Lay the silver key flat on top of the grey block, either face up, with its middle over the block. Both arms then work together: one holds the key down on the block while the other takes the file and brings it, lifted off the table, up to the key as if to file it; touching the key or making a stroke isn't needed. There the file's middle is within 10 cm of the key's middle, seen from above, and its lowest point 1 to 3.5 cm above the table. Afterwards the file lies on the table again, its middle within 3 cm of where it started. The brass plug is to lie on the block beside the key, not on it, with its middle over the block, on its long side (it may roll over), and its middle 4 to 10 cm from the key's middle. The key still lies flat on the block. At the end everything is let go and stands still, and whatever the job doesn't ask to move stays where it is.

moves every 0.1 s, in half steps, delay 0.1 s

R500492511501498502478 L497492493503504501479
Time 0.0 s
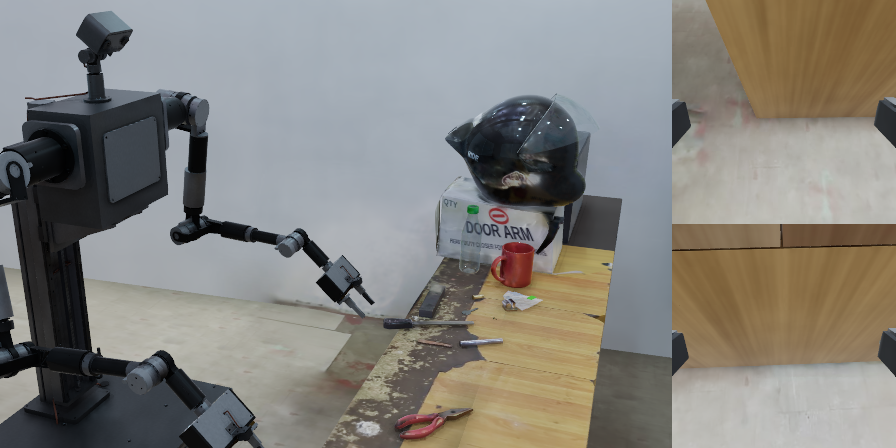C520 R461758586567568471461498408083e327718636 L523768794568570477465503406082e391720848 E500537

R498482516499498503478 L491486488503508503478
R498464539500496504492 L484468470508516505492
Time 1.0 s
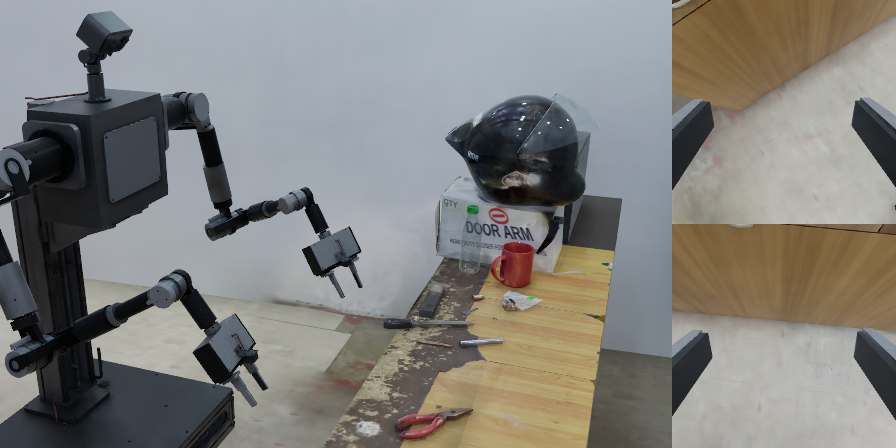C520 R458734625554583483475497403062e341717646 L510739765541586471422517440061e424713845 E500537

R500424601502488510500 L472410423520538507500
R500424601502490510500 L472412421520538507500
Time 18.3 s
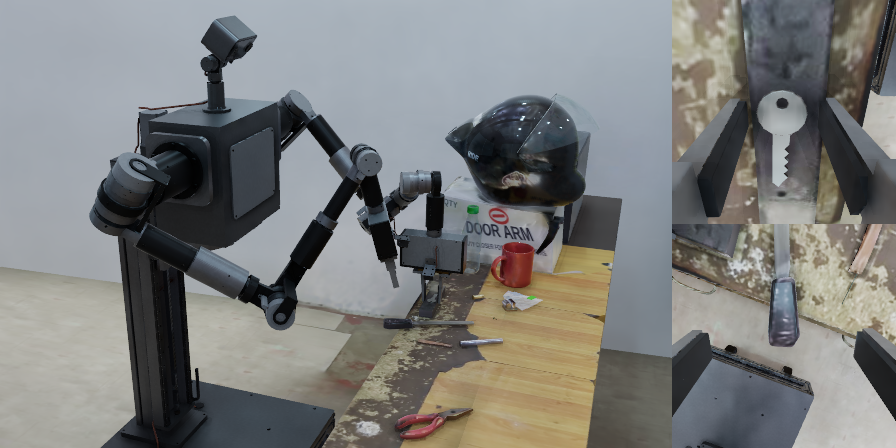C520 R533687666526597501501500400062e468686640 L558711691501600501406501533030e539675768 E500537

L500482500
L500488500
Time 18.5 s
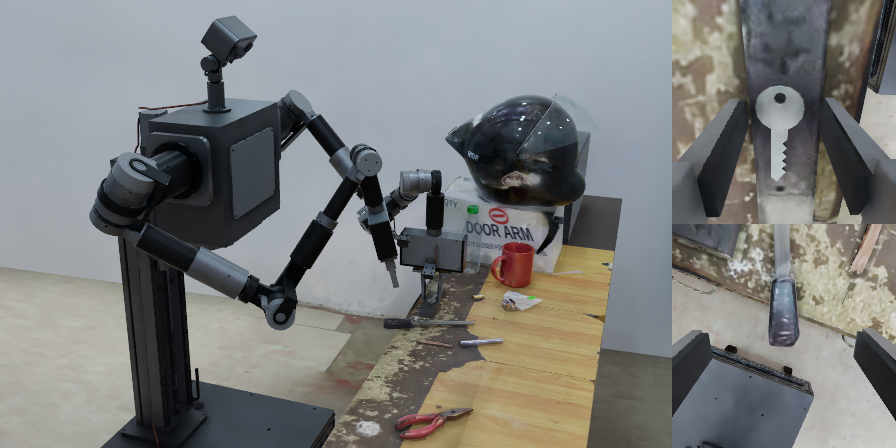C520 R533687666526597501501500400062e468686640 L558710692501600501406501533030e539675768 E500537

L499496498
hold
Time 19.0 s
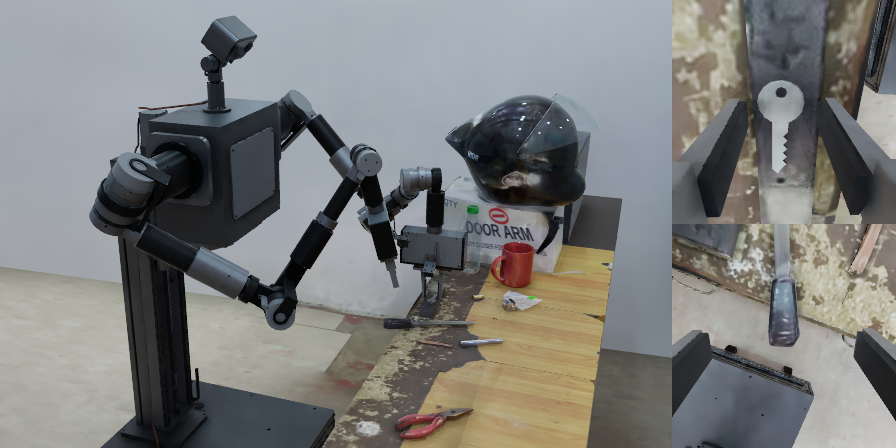C520 R533687666526597500501500400062e468686640 L558709692501600501406501533030e540674768 E500537

R501520502499500503483 L500500500500500500470
R503542501500500500494 L502502499500500500495
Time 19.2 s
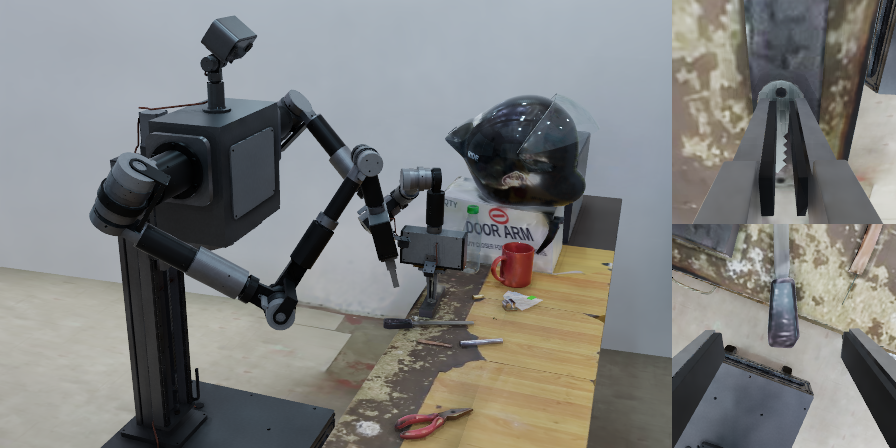C520 R533687666525597500501500400049e467687640 L558709692501600501406501533003e540674768 E500537

R503560501e480530465 L501504497
R500568500e479530457 L501506497
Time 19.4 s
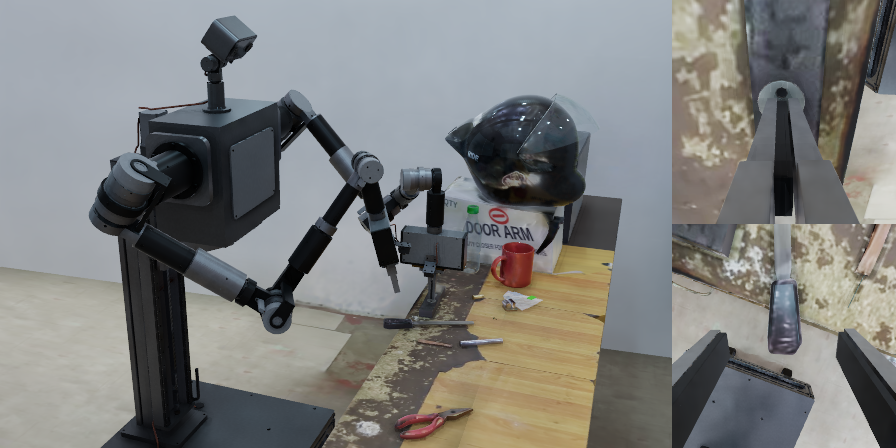C520 R533692666526597501501500400046e466689639 L558709691501600501406501533000e540674768 E500537

R502568495 L499508498
R502550499 L500508500
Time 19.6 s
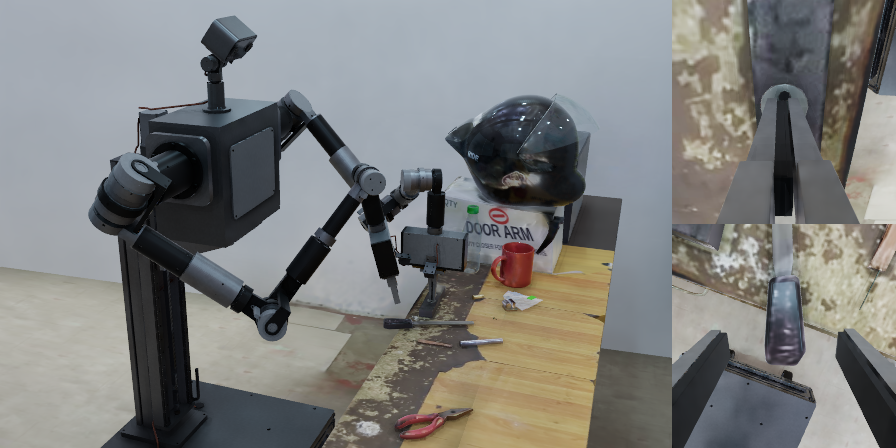C520 R534699666526597500501500400046e463692635 L558710691501600501406501533000e540674768 E500537

R500530500 L500508500
R500514500e505498474 L500510500
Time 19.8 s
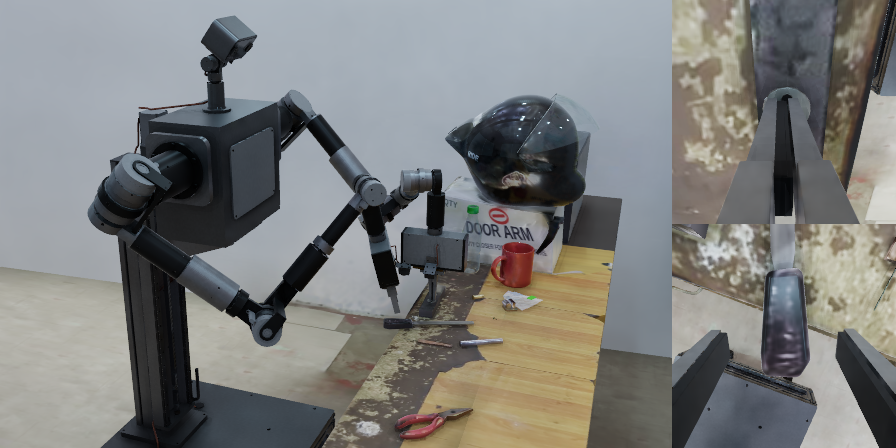C520 R534704666525597500501500400046e461695634 L558710691502600500406501533000e539674768 E500537

R498504501e510494470 L500508500
R502500495 L501504502
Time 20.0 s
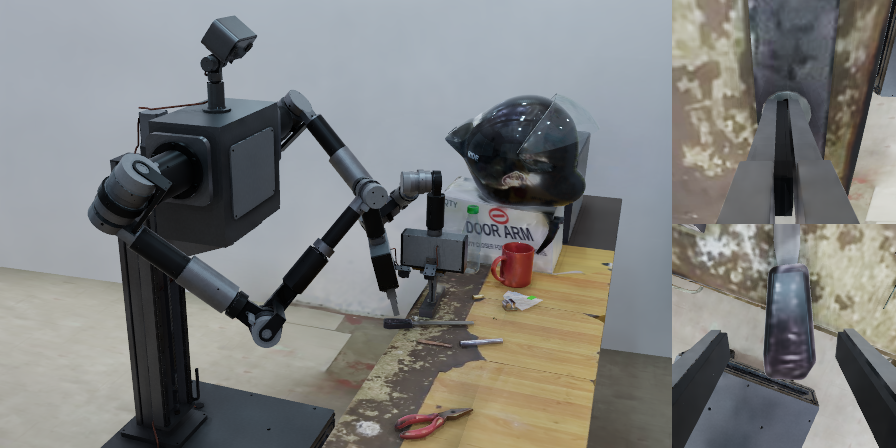C520 R534705666525597500501500400046e461695632 L558711690502600500406502533000e539674768 E500537

hold
hold
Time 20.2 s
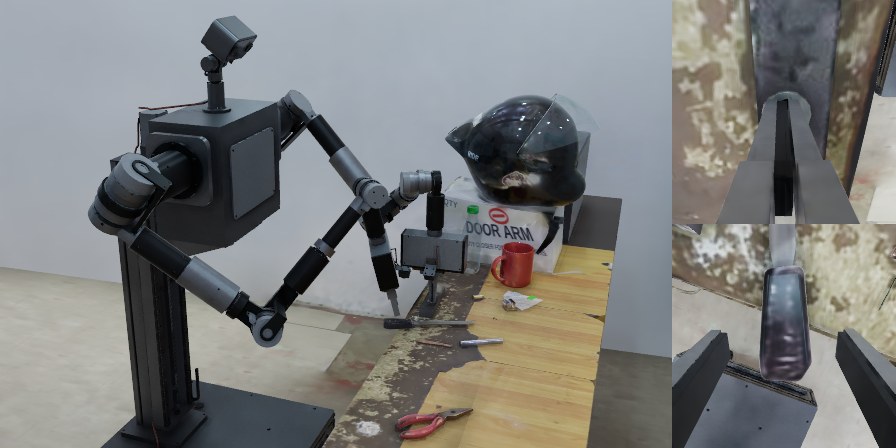C520 R534705666525597500501500400046e462695631 L558711690502600500406502533000e539675768 E500537

hold
R500506500
R500516500
R502530499
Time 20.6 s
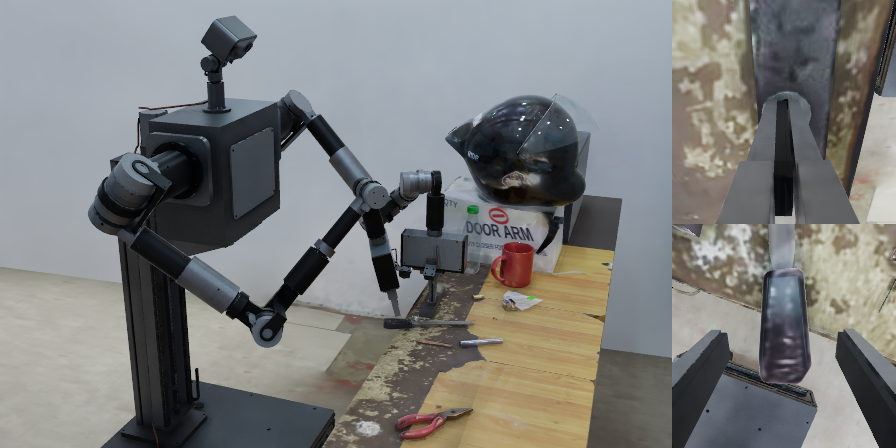C520 R534706666526597500501500400046e461695631 L558711690502600500406502533000e539675768 E500537

R504540500e493508477
R504532499e499502475
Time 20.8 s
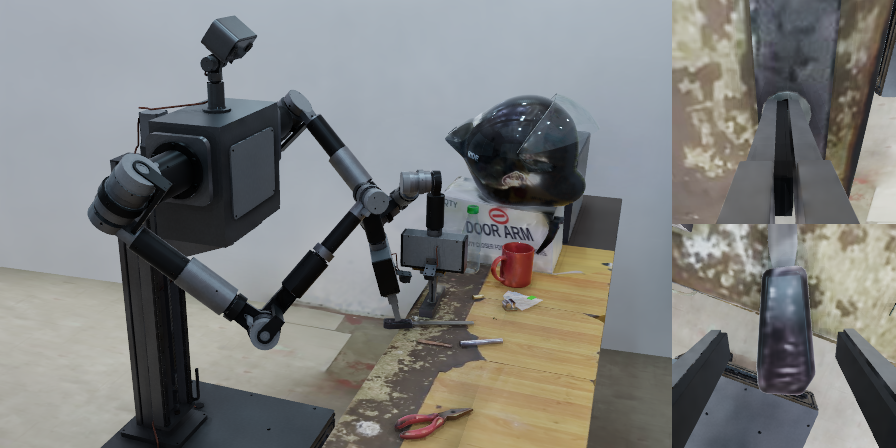C520 R534710666525597500501500400046e460696630 L558711690502600500406502533000e539675768 E500537

R504520494
R504514499
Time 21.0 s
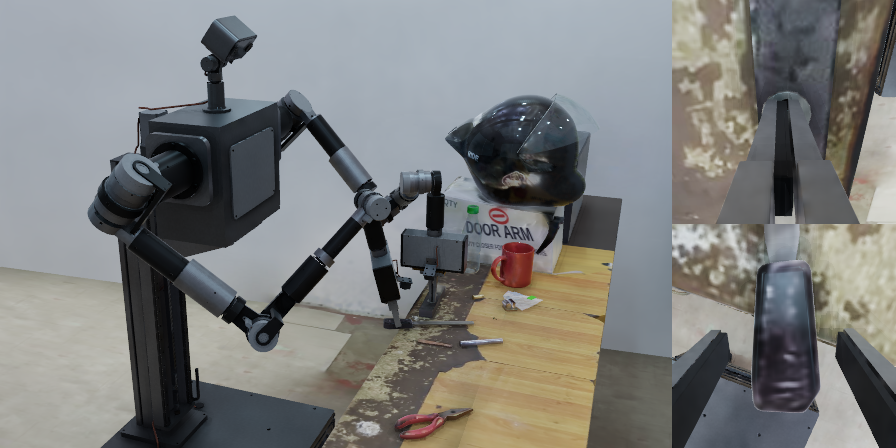C520 R535713666525597500501500400046e460697627 L558711690502600500406502533000e539675768 E500537

R504512500
R503508501
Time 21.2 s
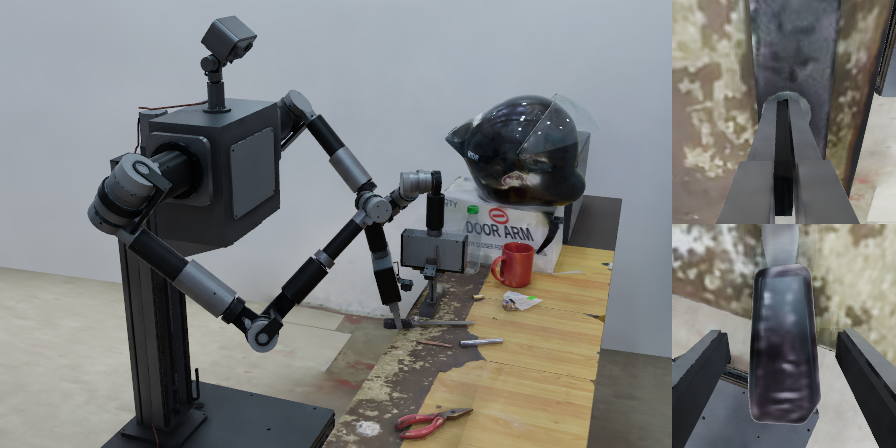C520 R536714666525597500501500400046e459697627 L558711690502600500406502533000e539675768 E500537

Re506496489
Re506494489
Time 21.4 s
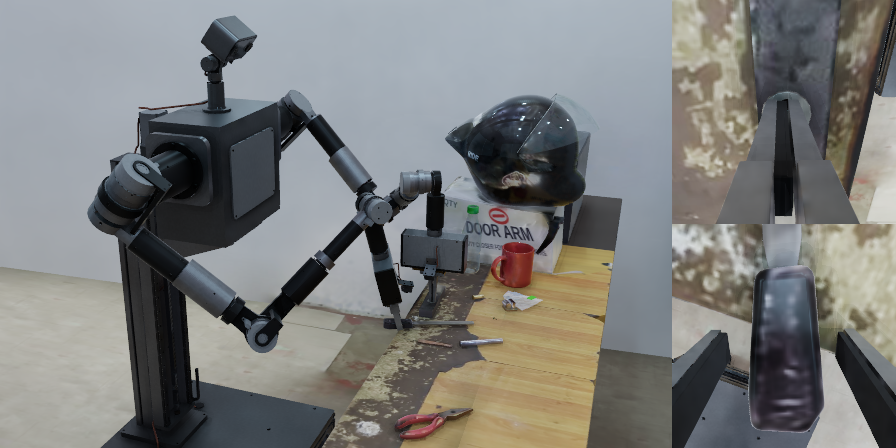C520 R535715666525597500501500400046e459697627 L558711690502600500406502533000e539675768 E500537

R501498497
hold
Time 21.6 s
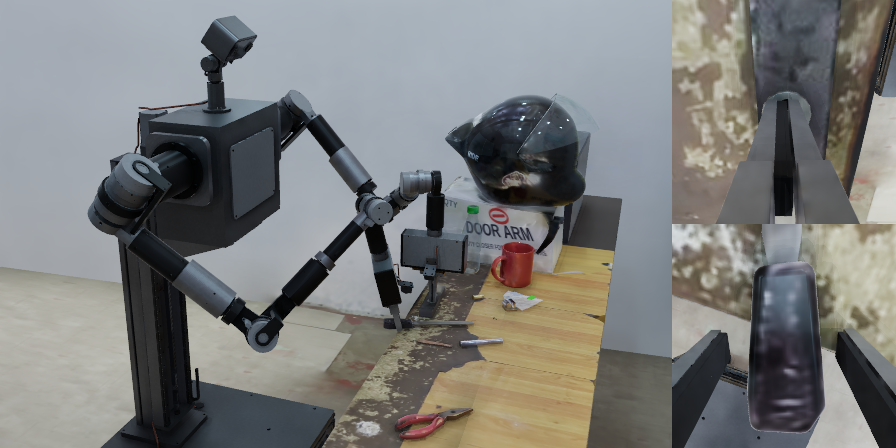C520 R535715666525597500501500400046e460697625 L558711690502600500406502533000e539675768 E500537

hold
hold
R500500500501500502460
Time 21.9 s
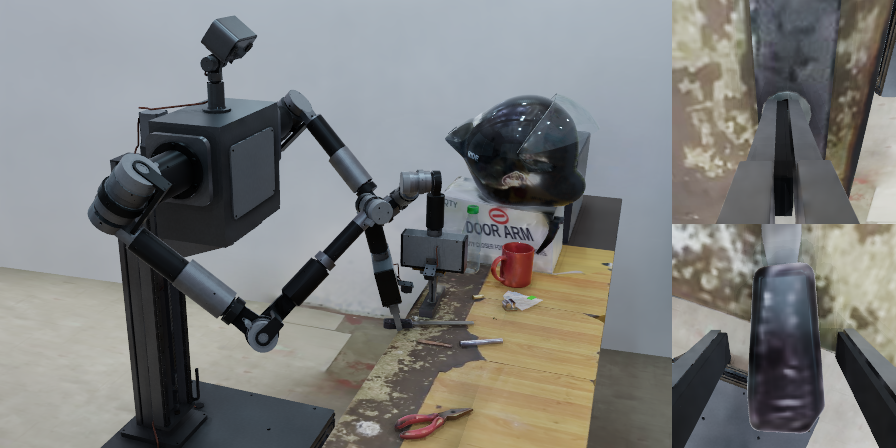C520 R536715666525597500501500400046e460697625 L558711690502600500406502533000e539675768 E500537

R499500498501500502460
R500498500500500500472
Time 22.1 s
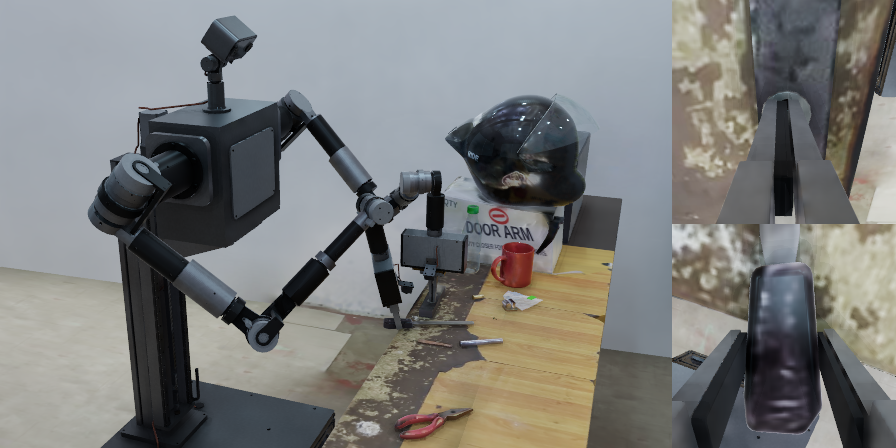C520 R536715666525597500501500400029e460697625 L558711690502600500406502533000e539675768 E500537

R500500500500500500473
R500500500500500500473
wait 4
R500488500
R500476500
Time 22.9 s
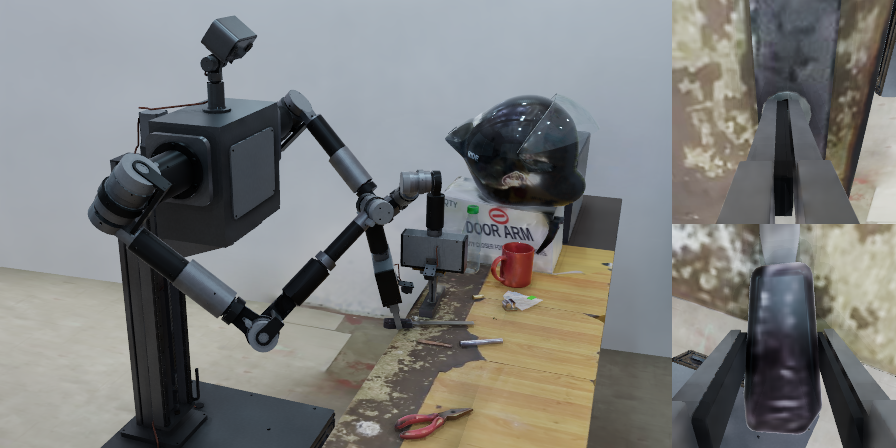C520 R535715666524597500501500400029e460697625 L558711690502600500406502533000e539675768 E500537

R499466509500492500490
R494462517500484500490
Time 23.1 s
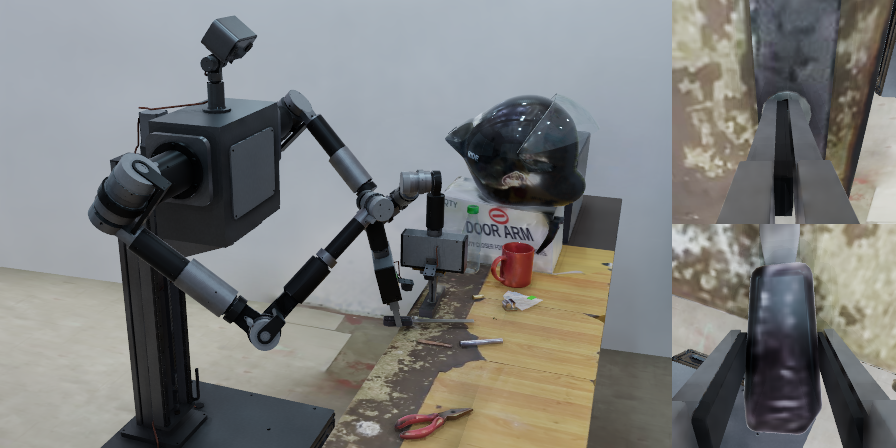C520 R535712666524597500502500400029e461695625 L558711690502600500406502533000e539675768 E500537

R490478530499472498490e517484487
R485494540499462498490e509492484
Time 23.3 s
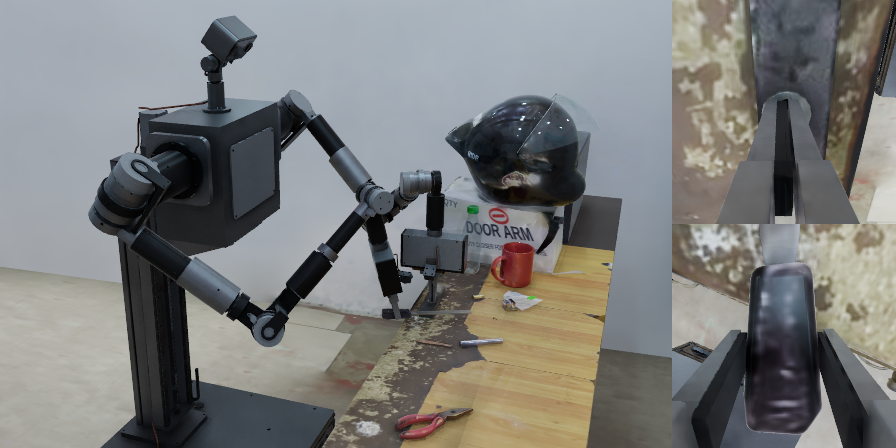C520 R534709669524597502510500400029e463694625 L558711690502600500406502533000e539675768 E500537

R489502528498472501490
R494502517500484500490
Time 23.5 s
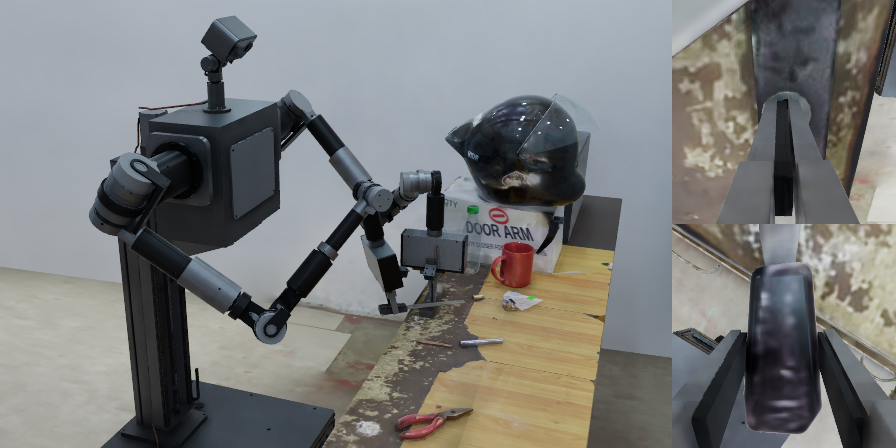C520 R533708673524597505523500403029e464693624 L558711690502600500406502533000e539675768 E500537

R497500508500492500490
hold
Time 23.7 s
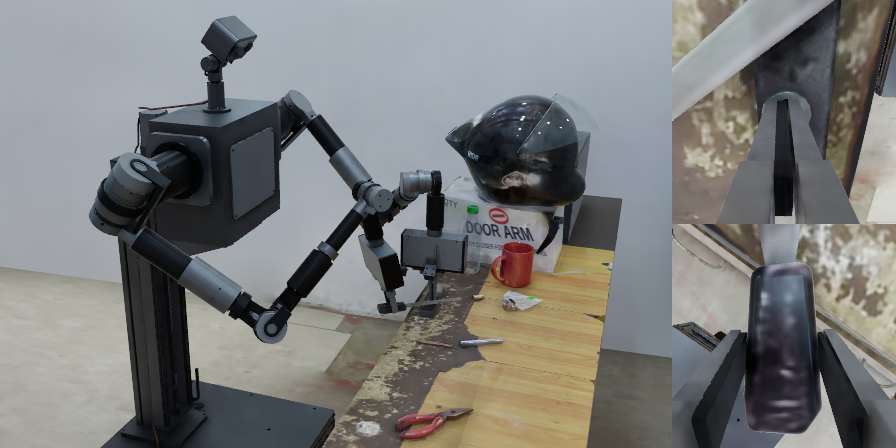C520 R532708674524597506527500404029e464693624 L558711690502600500406502533000e539675768 E500537

hold
hold
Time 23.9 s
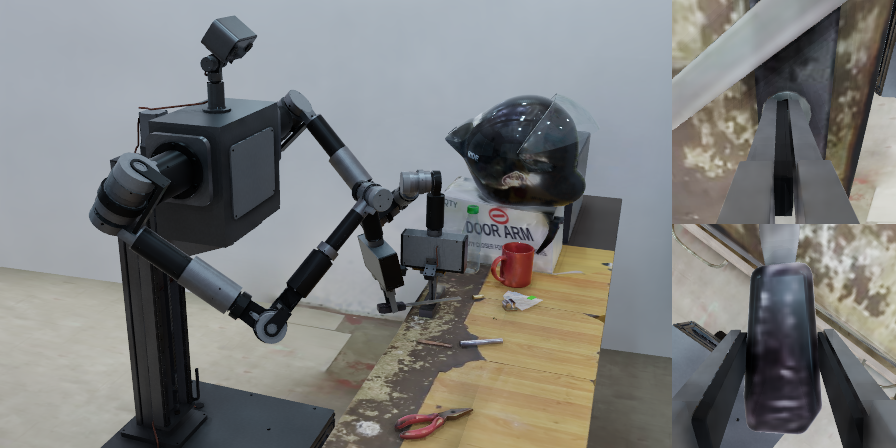C520 R532708674524597507528500404029e464693624 L558711690502600500406502533000e539675768 E500537

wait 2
R502500495500506500490
R506500489500510500490
R510498477500522500490
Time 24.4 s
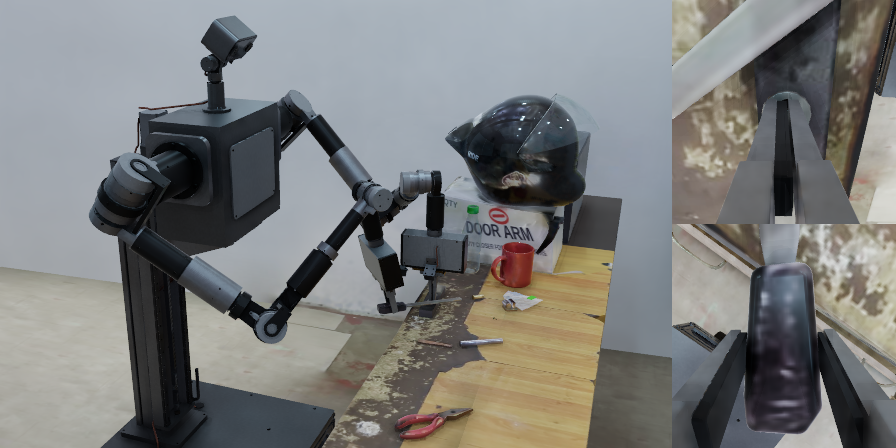C520 R533708674524597506526500403029e464693624 L558711690502600500406502533000e539675768 E500537

R512498465500534500490
R512502470500530500490 L500490500
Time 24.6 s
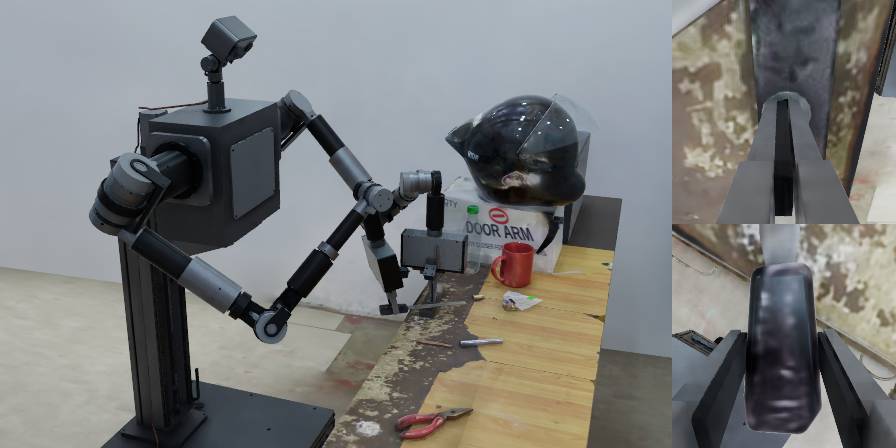C520 R534708671524597503516499401029e464693624 L558711690502600500406502533000e539675768 E500537

R510508477500524500490 L500478500
R505520485500514500490 L512472504500512500500
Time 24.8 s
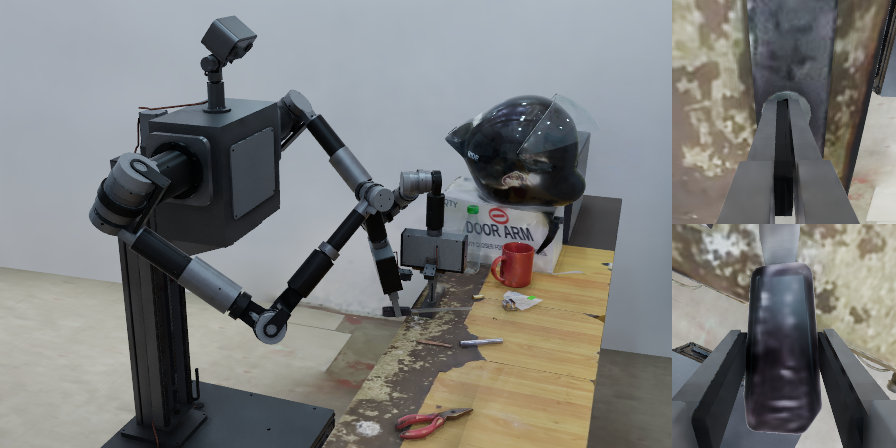C520 R535708668525597500505499400029e464693624 L558710691501600501406501533000e539674768 E500537

R502530493e490510480 L525472510499524498500
R500526496e494506479 L546484521499540498500
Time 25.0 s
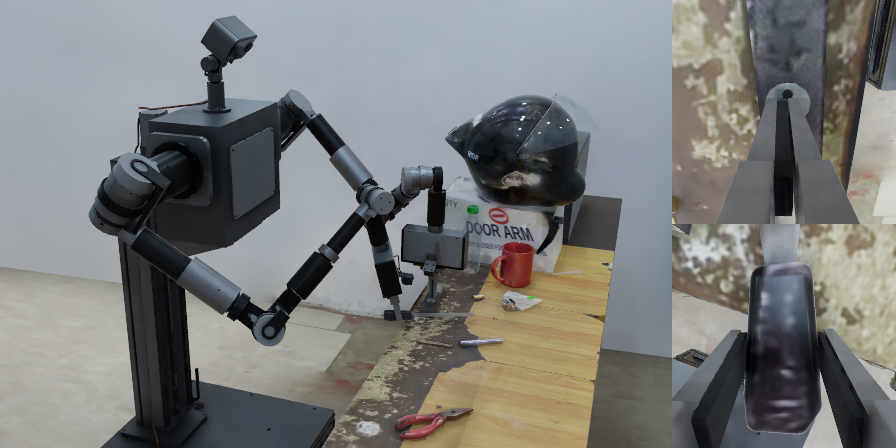C520 R536711667525597500501500400029e463694623 L559708691501600501408501540000e541672768 E500537

R500516496 L565498529500554500500
R500510500 L572502532500558500500
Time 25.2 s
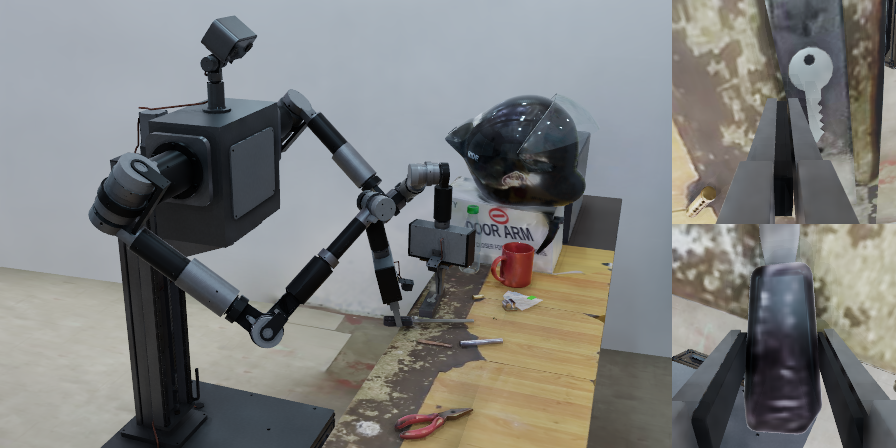C520 R536713666525597500501499400029e462694622 L564707693501600500417501556000e544669771 E500537

R500510500 L570502533500560500500
R498506501 L571502535502560499500
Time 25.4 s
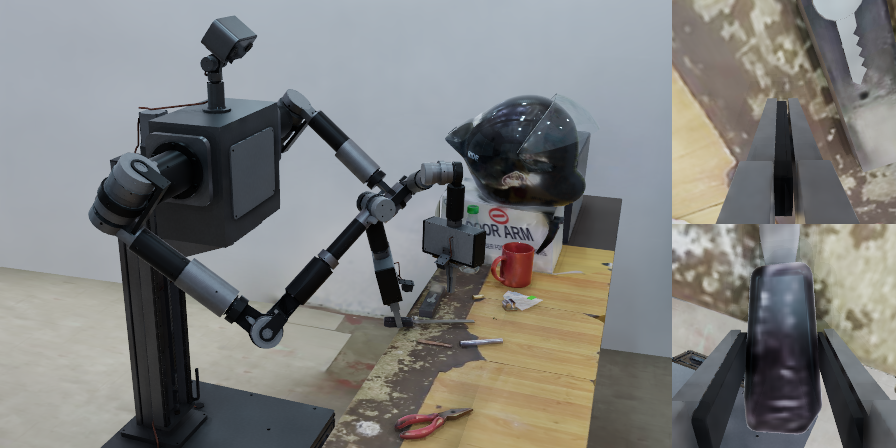C520 R536714666525597500501499400029e462695621 L572707696501600499432501574000e548666775 E500537

L570502533502558499500
L562500528499550498500e513482517
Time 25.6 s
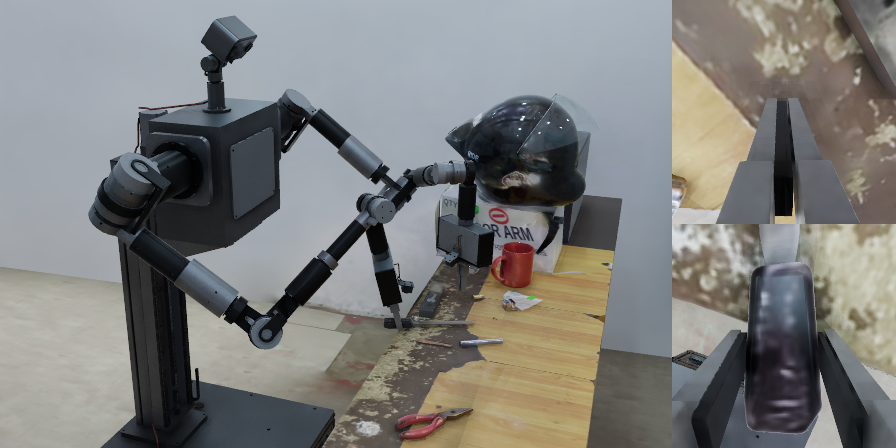C520 R536715666525597500501499400029e462695621 L579708699501600500452501588000e551662779 E500537

Re504496488 L552500525499542498500e506490510
Re503496486 L534502515500528500500
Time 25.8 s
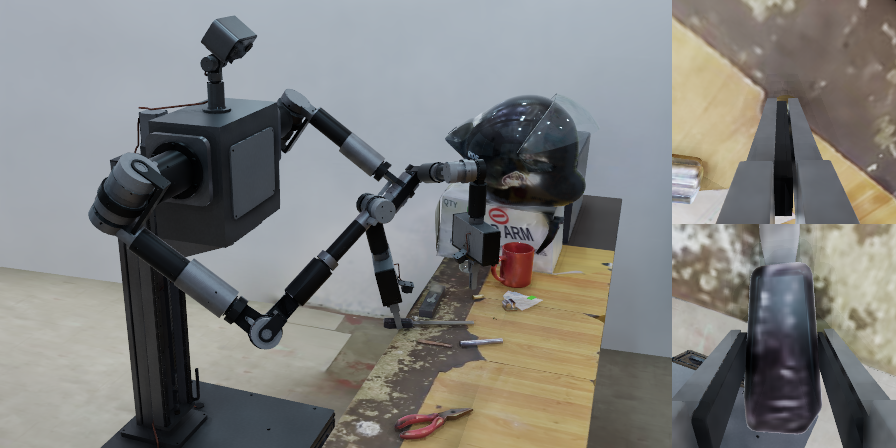C520 R535715666525597500501500400029e462695621 L586708702502600499469501595000e552660781 E500537

L521500511500516500500
L510498505500508500500
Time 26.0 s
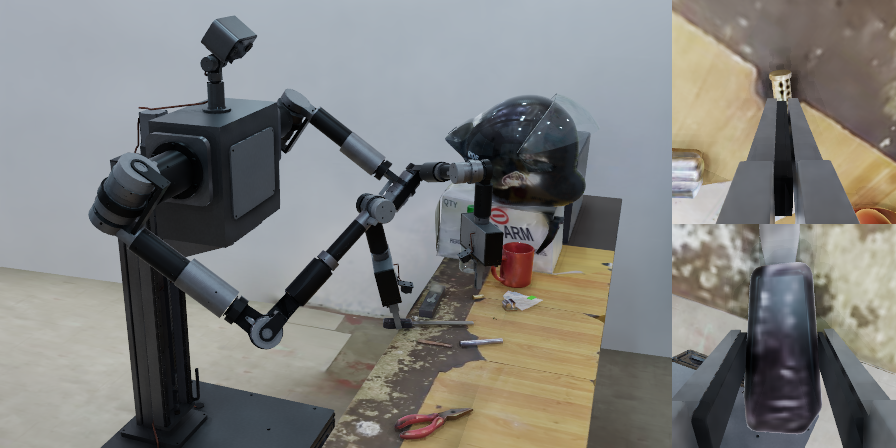C520 R535715666525597500501499400029e462695620 L588708703501600499478501597000e553659781 E500537

L503500503
hold
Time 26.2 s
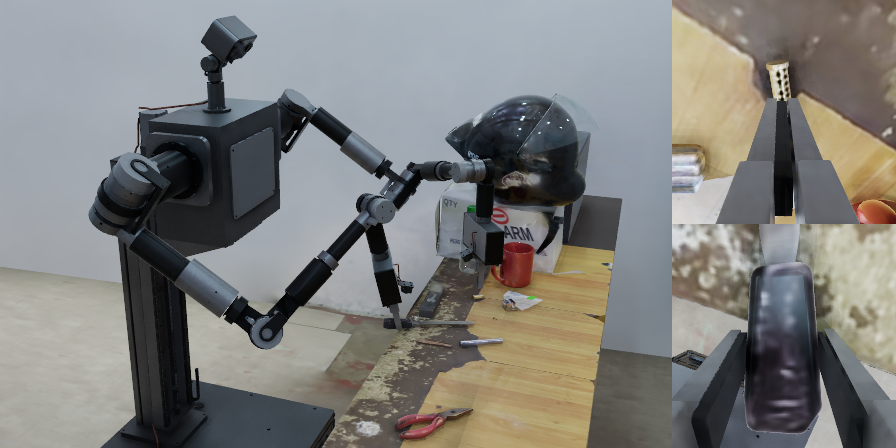C520 R535715666525597500501499400029e462695620 L589708704501600499480501598000e553659782 E500537

hold
R500498500500500500517 L500500500500500500530
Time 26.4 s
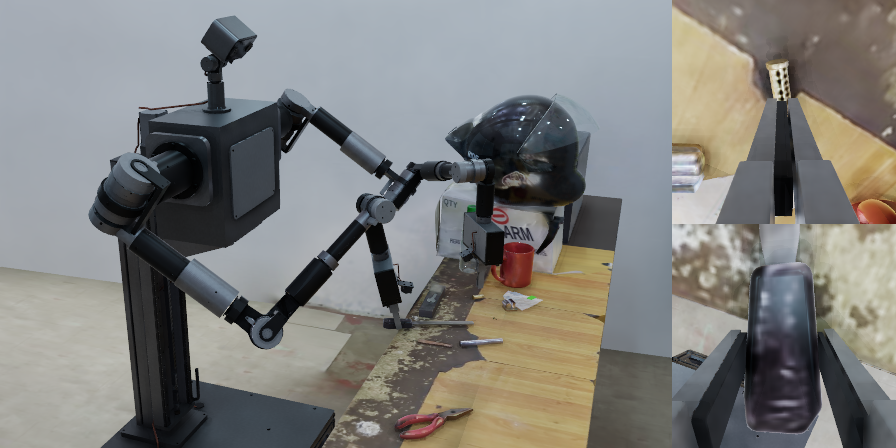C520 R535715666525597500501499400029e462695620 L589708704501600499480501598000e553659782 E500537

R500498500500500500517 L500500500500500500530
R499492498500500500508 L500500500500500500511
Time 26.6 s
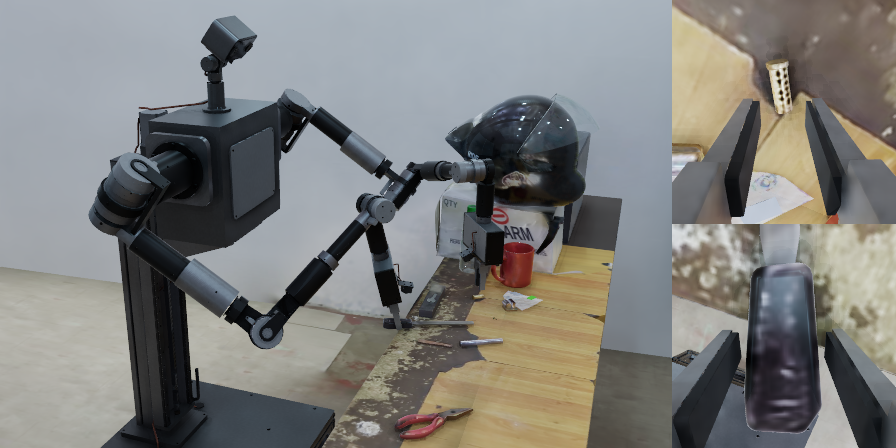C520 R535715666525597500501499400041e462694620 L589708704501600499480501598025e553659782 E500537

R497484499
R489458500 Le495510491
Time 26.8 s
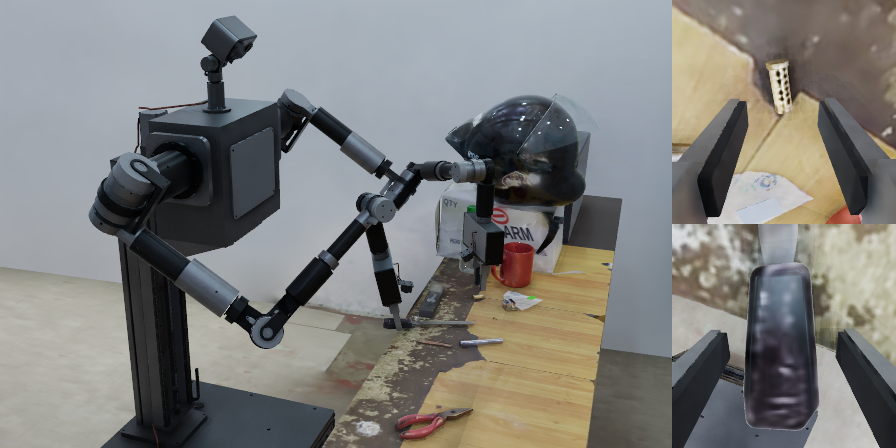C520 R535714666524597499501499400046e463694620 L589708704501600499480501598031e553659782 E500537

R482434498 Le492510490
R479424491
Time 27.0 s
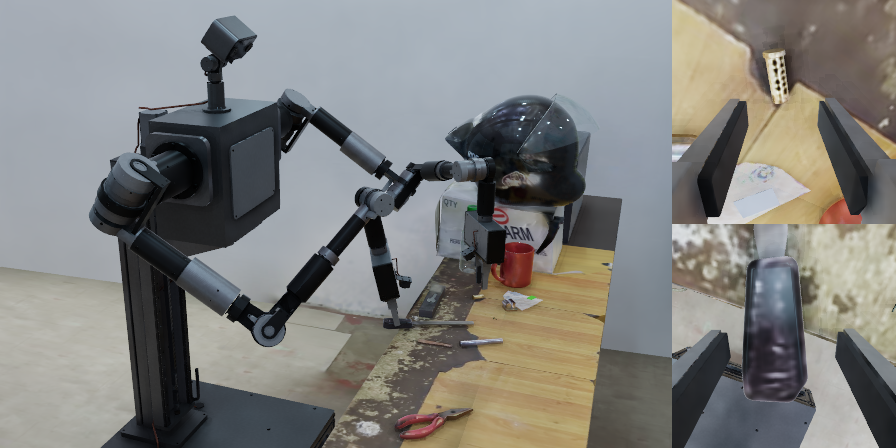C520 R533709665524597499501499400046e464692620 L590707705502600499479501598031e553659781 E500537

R476422483
R482442486
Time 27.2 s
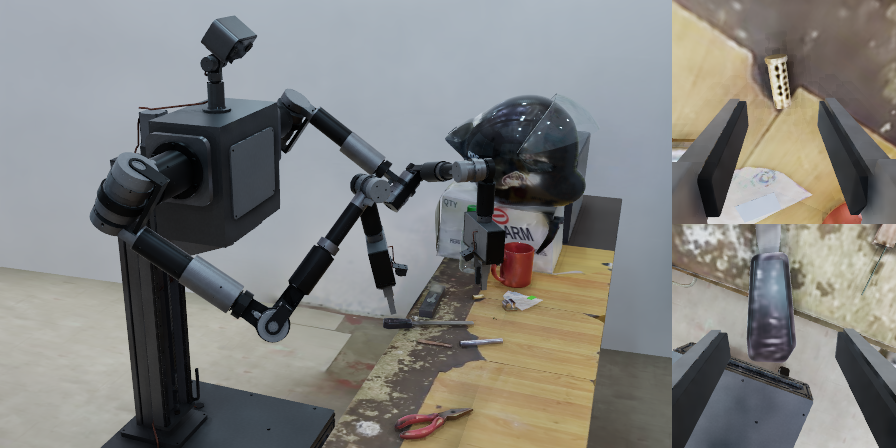C520 R531701664524597499501499400046e467690620 L590708704502600499479501598031e552659781 E500537

R490464491
R494484496
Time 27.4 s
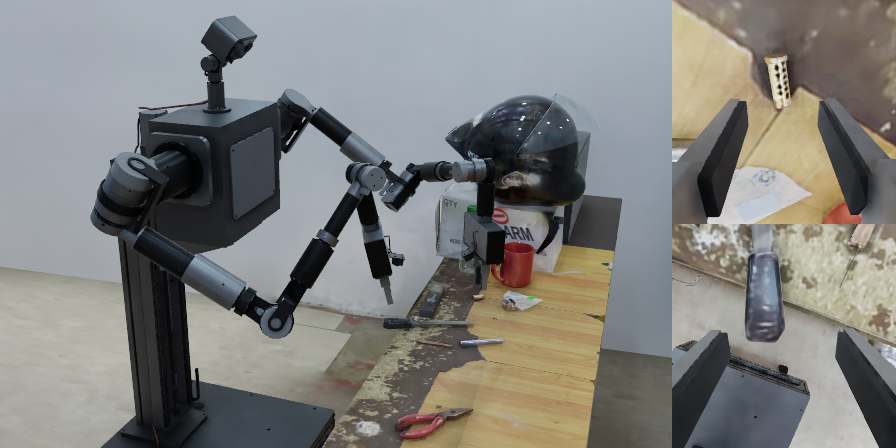C520 R529696662524597499501499400046e468688619 L590708704502600499479501598031e552660781 E500537

R499494498
hold
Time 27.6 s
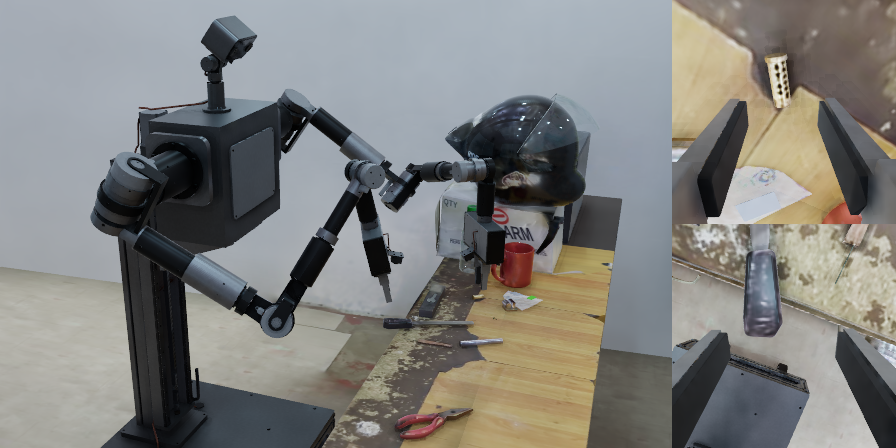C520 R529695662524597499501499400046e469687619 L590708704502600499479501598031e552660781 E500537

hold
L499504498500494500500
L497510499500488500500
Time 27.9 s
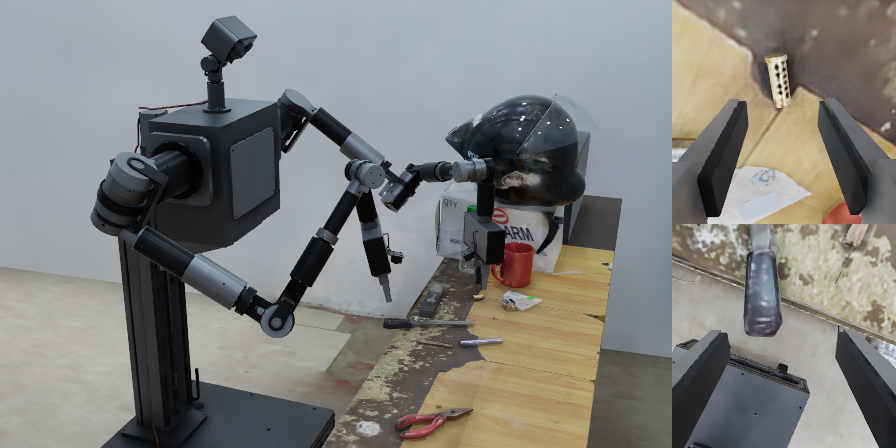C520 R529695662524597499501499400046e469687619 L590708704502600499478501598031e552660781 E500537

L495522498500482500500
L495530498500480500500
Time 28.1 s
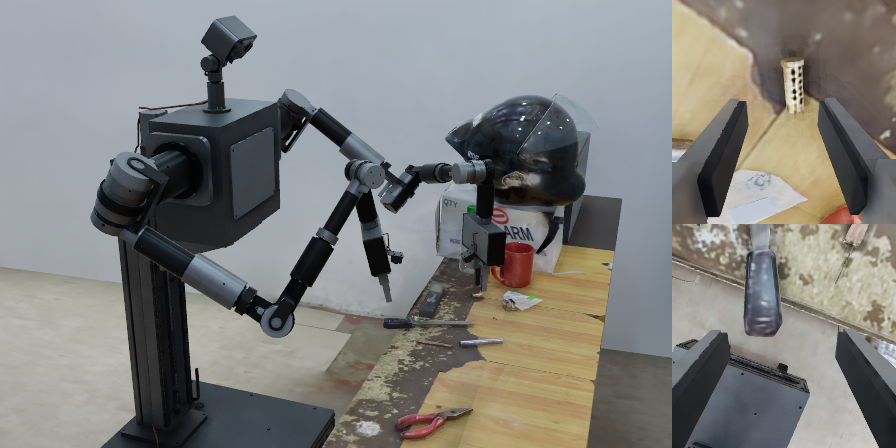C520 R529695662524597499501499400046e469687619 L590709704502600499473501596031e552661781 E500537

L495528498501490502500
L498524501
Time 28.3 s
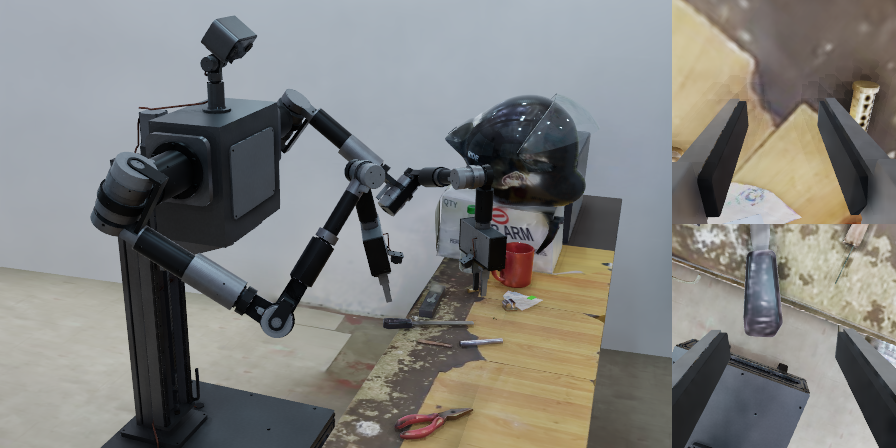C520 R529695662524597499501499400046e469687619 L589712704502600499467501594031e551663781 E500537

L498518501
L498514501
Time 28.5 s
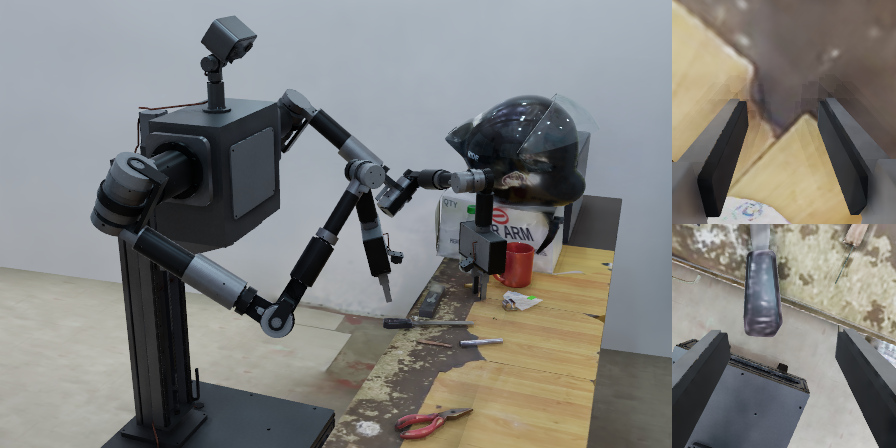C520 R529695662524597499501499400046e469687619 L589714704501600499467501594031e550664781 E500537

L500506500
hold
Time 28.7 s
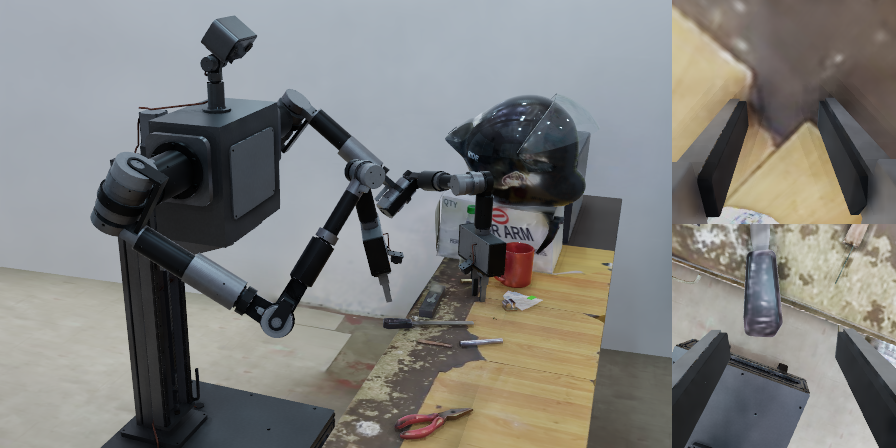C520 R529695662524597499501499400046e469687619 L589716704501600499467501594031e550664781 E500537

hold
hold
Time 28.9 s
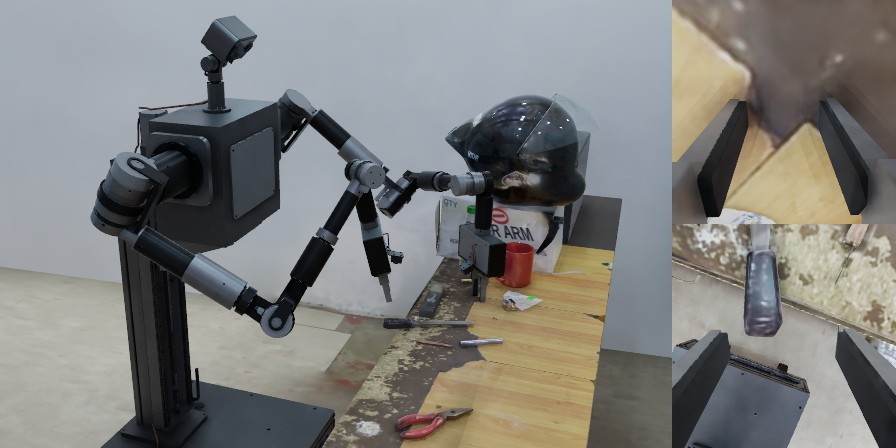C520 R529695662524597499501499400046e469687619 L589716704501600499467501594031e550665781 E500537

L500490500
L500478500
L497466514501502491500
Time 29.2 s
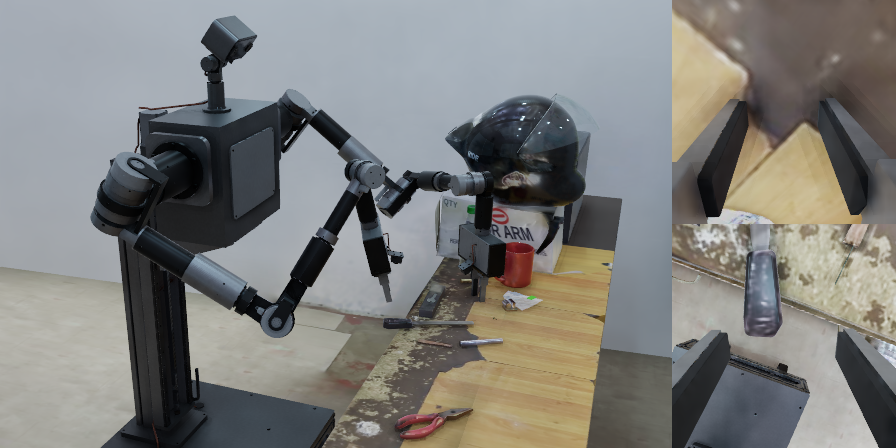C520 R529695662524597499501499400046e469687619 L589715704501600500467500594031e550664781 E500537

L494456528504504483500
L486472563509512467500
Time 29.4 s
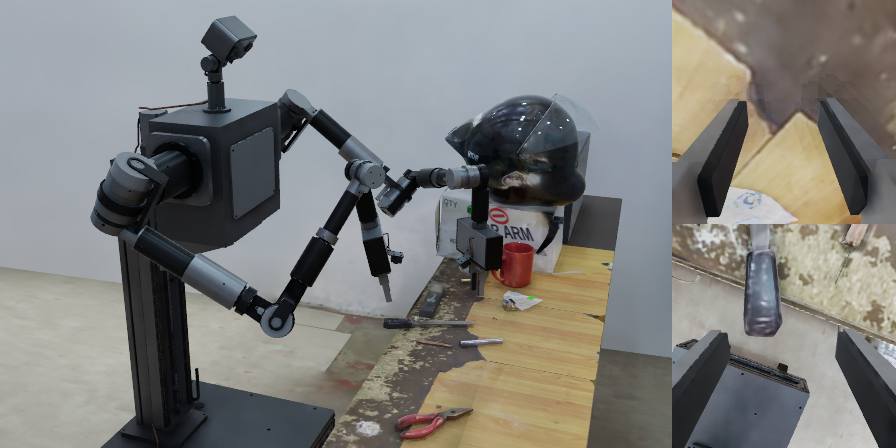C520 R529695662524597499501499400046e469687619 L588710705505600500468502595031e551664783 E500537

L480488587514518452500
L476500588513516456500e482556576
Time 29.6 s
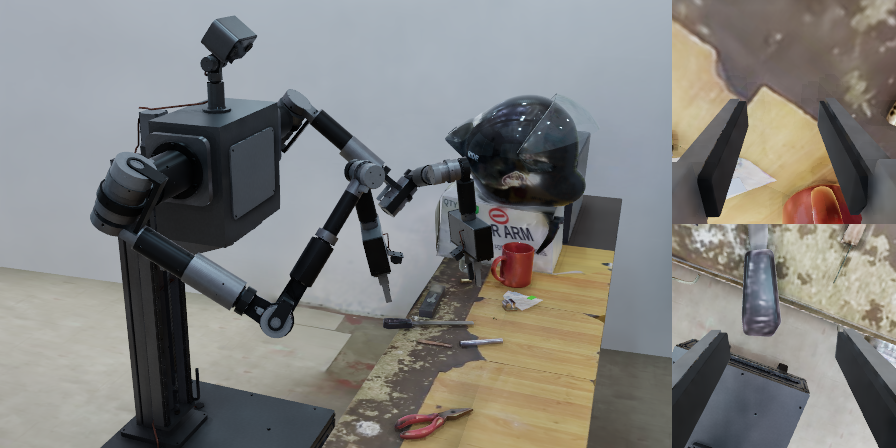C520 R529695662524597499500499400046e469687619 L587707712521598503473503596031e551667789 E500537

L478498575511514461500e474558560
L482500548508508476500
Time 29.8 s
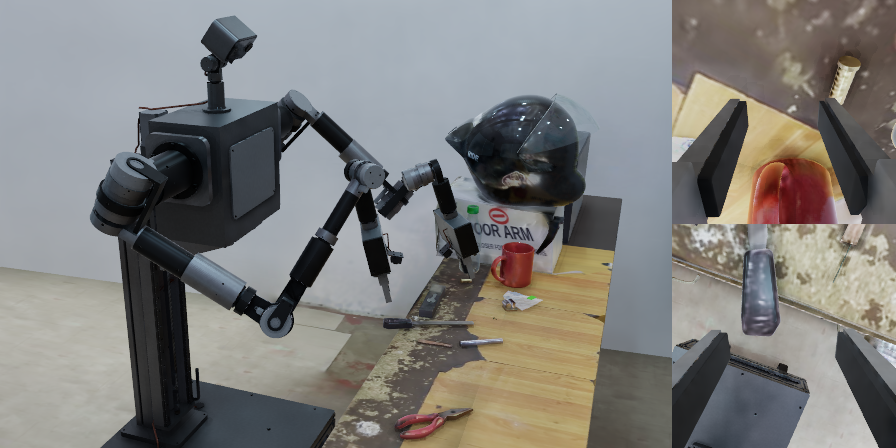C520 R529695661524597499500499400046e469687619 L585706721537593506479502598031e550672797 E500537

L488502530506506487500
L497500514502502493500e485524506
